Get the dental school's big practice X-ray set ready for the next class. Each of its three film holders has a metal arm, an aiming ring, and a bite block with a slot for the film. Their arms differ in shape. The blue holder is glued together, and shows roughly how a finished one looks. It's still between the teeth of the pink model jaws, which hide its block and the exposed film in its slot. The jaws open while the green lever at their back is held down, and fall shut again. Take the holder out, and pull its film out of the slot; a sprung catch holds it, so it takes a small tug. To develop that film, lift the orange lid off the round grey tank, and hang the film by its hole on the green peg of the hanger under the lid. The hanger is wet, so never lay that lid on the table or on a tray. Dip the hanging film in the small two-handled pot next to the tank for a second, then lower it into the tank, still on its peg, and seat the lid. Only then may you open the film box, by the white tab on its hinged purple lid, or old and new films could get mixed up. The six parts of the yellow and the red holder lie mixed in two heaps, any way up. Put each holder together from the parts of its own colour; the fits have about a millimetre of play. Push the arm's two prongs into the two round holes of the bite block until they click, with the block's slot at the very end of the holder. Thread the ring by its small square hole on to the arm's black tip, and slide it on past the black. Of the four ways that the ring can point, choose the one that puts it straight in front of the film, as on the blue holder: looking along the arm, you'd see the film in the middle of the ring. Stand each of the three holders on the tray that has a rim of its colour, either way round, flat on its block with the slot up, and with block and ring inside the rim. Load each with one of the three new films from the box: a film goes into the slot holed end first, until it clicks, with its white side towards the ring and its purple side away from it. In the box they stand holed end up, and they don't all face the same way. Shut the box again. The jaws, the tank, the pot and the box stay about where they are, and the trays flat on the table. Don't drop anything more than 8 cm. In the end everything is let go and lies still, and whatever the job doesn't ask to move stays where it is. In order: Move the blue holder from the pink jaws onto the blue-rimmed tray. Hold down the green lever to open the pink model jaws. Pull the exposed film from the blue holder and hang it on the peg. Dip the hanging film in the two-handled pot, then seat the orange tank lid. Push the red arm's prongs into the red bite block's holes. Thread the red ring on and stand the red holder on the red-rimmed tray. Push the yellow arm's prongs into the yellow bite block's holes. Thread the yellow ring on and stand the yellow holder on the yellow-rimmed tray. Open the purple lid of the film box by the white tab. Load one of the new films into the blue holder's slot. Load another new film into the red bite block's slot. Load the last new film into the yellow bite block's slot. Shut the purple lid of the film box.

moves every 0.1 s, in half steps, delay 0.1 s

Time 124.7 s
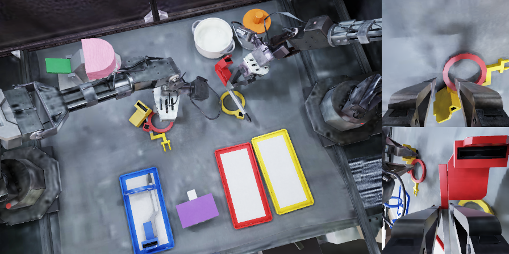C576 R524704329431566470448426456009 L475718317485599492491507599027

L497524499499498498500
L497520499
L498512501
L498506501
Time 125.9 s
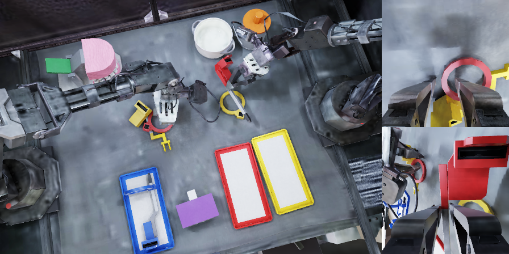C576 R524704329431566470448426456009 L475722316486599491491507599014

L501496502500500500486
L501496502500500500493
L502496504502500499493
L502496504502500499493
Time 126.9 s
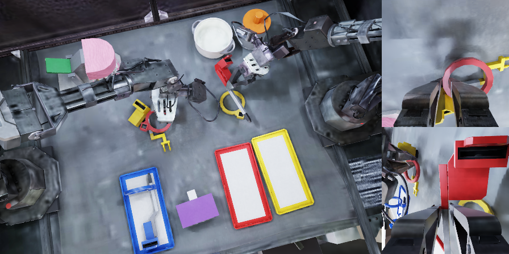C576 R524704329431566470448426456009 L473715315484598491491508599008

L509446505
L507466506
L506484504
L508486503
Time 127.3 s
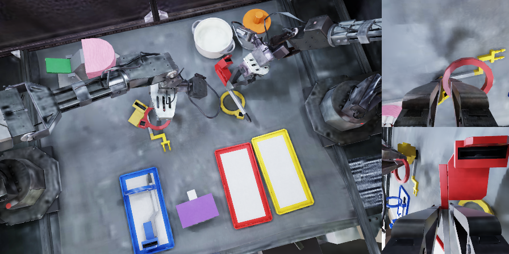C576 R524704329431566470448426456009 L474710315484598491491508599008

L508486503
L507486506
L504488505
L503494501
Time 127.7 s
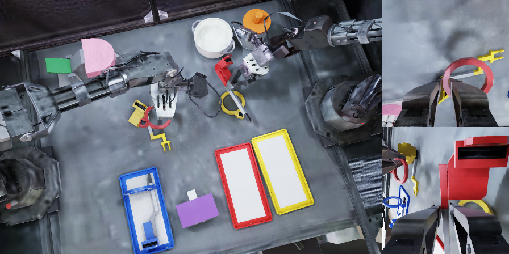C576 R524704329431566470448426456009 L474709316486599491491507599008

hold
hold
hold
R496490502497502499492 L503492501510502502493
R492478506497504497492 L505486502519504502493
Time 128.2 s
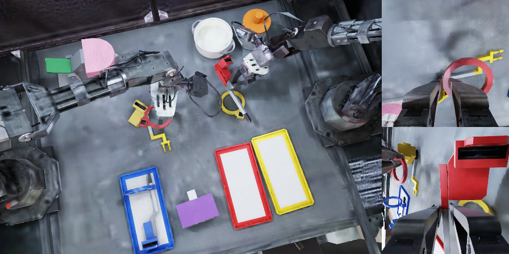C576 R524704329432566469447426457009 L474708317486599493491506599008

R469462514494506496492 L512480501528504503493
R447450524495504498492 L513480494533506505493
R442452522497502499492 L507488492529508506493
R437464525497502495492 L504492494528508507493
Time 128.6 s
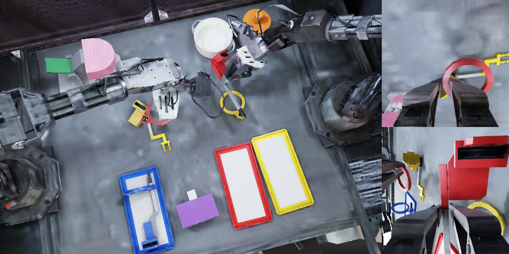C576 R518698332432567469443426464009 L477703318485598511493488599008

R430474530497504493492 L502492495529506506493
R423476533497504493492 L502492495530504508493
R423486538498506490492 L504492494530506508493
R421494539499508487492 L506494493530508508493
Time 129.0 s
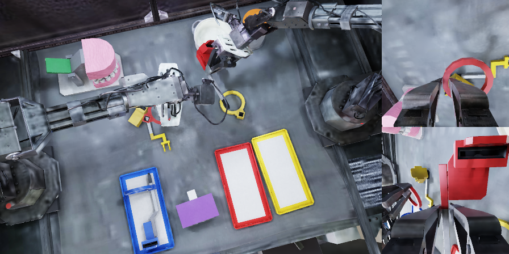C576 R508695337435569469438428468009 L478700318483595526495473596008

R421498539499508489492 L504494494532508507493
R422506540499510489492 L503494497532506507493
R424512541499512489492 L503494497532506507493
R426514541501514488492 L505494496530506508493
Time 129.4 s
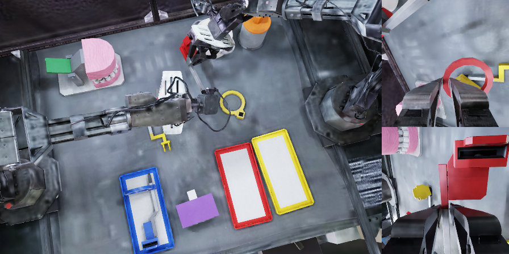C576 R494698345440575471429434477009 L480697318482587546499453588008

R426518541501516488492 L504496494532506507493
R425522539503516488492 L503498497535506508493
R434518535505514491492 L501502497531506510493
R434518533506518493492 L503504497534508511493
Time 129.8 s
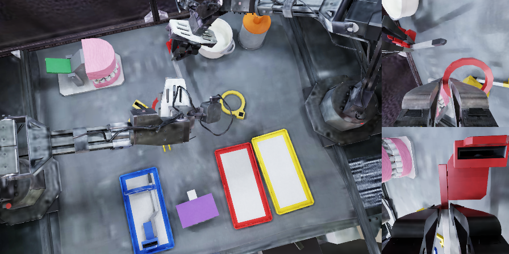C576 R484703351445580475421441485009 L481693318483578560501439579008

R430516534505522496492 L504506498536506512493
R443508524505516497492 L501512497530506513493
R446492512506512504492 L503512497533506514493
R447478505509512509492 L503510501538506511493
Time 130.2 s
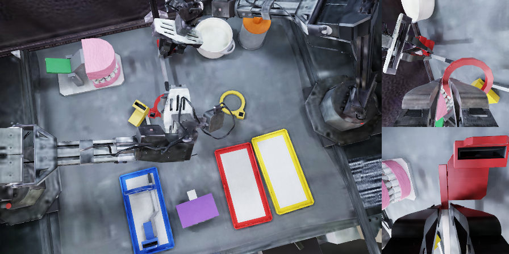C576 R475709355447583482416446495009 L483691319483563576505424565008

R456476500507510510492 L502514499529506511493
R471474500506504508492 L504512498532506512493
R484476503505502506492 L505512502539506513493
R487478506505500506492 L506512504548508513493
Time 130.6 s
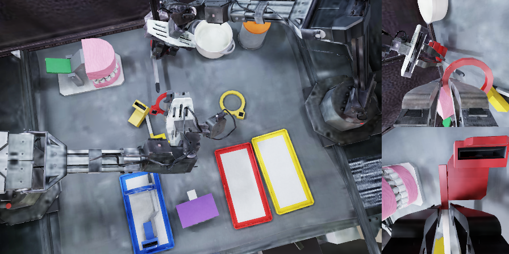C576 R471709355445583486417444497009 L485690319483547587509413549008

R487476506505500506492 L508514503548510513493
R489478505503500505492 L507514510548510513493
R490478502 L505516515546508514493
R496486502 L502516510534506511493
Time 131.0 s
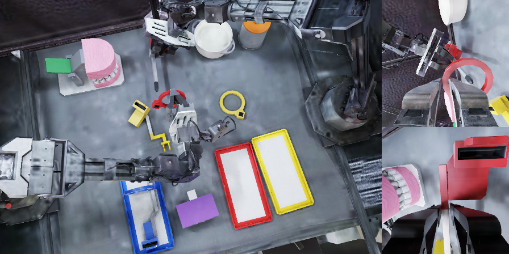C576 R470707355444582487418443496009 L487689321486521597514404523008

R498488501 L499516507521504508493
R497488499 L496516511514504507493
R498488501 L493516514512502508493
R498490501 L492516517512502508493
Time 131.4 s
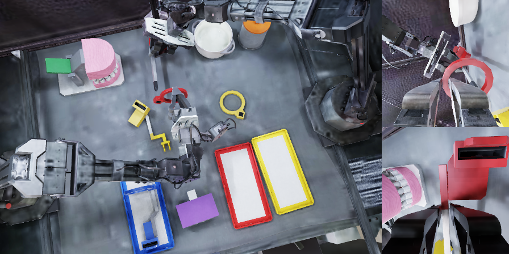C576 R470707355444582487418443496009 L488689322487512598516402514008

R500492500 L491518519511500506493
R498494501 L491518513508500507493
R500496500 L492516506505500506493
L495516503504502505493
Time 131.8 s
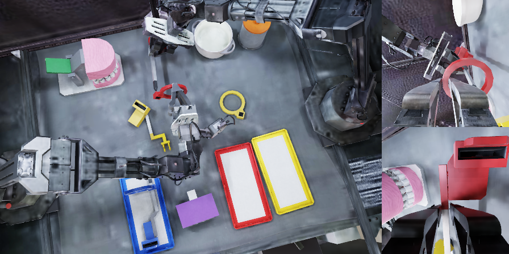C576 R469706355444582487418443496009 L488690325487508599516402511008

L496516500504502505493
L493516499503502505493
L491516500503500505493
L494512501
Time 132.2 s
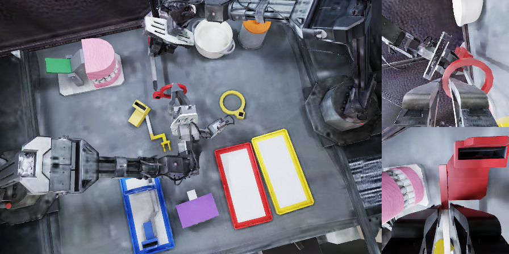C576 R469706355443581487418443496009 L487690325487508599517402510008

L496508500
L500504500
hold
hold
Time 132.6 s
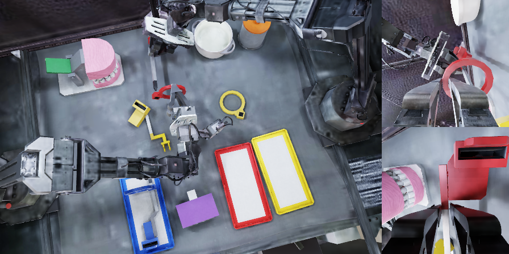C576 R469706355443581487418443496009 L487691325487507599518402509008

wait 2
L496500506
L496502511501498497493
L495502513
L496502515
L499500512
L500500509
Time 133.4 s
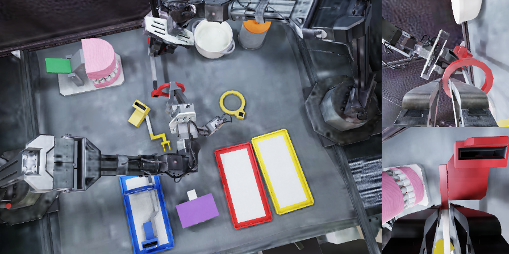C576 R469706355443581487418443496009 L486692327486506599518402509008

L500500509
L500500509
L499502512
L499502512
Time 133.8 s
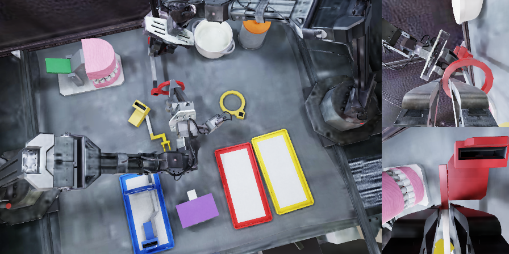C576 R469706355443581487418442496009 L486692328486506599517402508008

L499502512
L499502512
L500502509
L498502510
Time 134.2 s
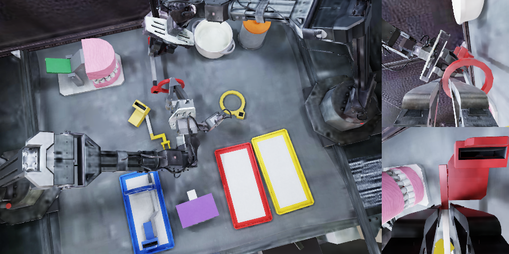C576 R469706355443581487418442496009 L486692330486506599517402509008

L499500507
L499500507
hold
hold
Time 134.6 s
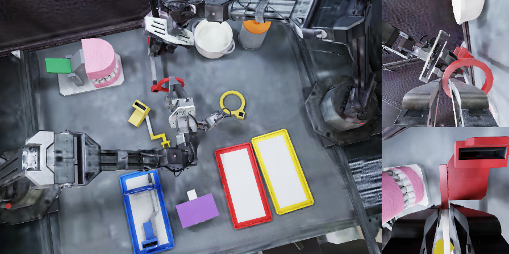C576 R469706355443581487418442496009 L486692331486506599517402509008

hold
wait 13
L499500512
L496500526
L495502533
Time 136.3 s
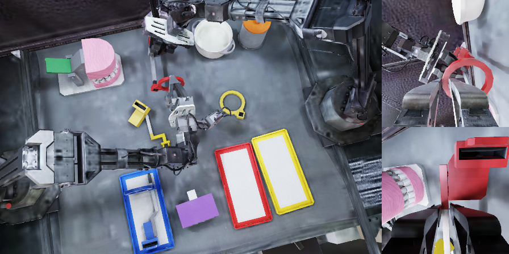C576 R469706355443581487418442496009 L486692332487507599517402509008

L494500534
L496500526
L498500514
L500502513
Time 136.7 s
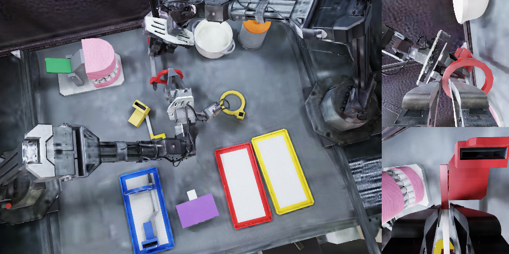C576 R469706355443581487418442496009 L485692337486507599517402509008

L500500513
L499502516
L499500518
L499500516
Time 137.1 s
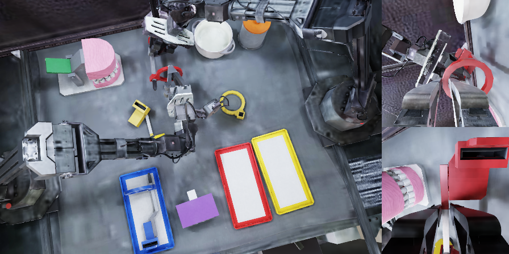C576 R469706355443581487418442496009 L484692339487506599517402509008

L501502511
L500500504
hold
hold
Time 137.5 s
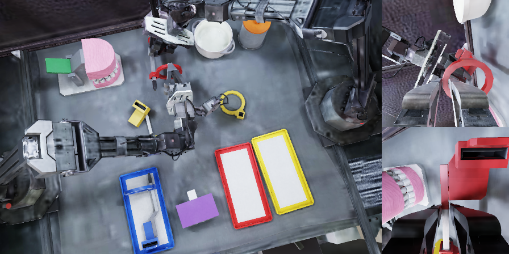C576 R469706355443581487418442496009 L484693340487506599517402509008

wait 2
L501498502500500500515
L503500501500500500515
L500500500500500500511
L502500499
L504498498
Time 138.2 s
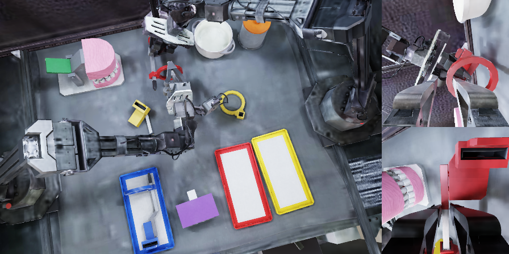C576 R469706355443581487418442496009 L484693341486506599517402509020

L504498498
L504498498
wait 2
L504498476
L509498452
L484496437
L464496431
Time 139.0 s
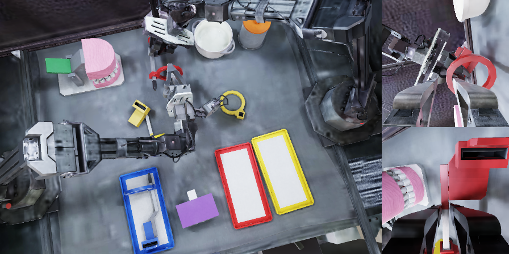C576 R469706355443581487418442496009 L484693336486506599518402509020

L451494446
L439492453
L430490453
L424488449
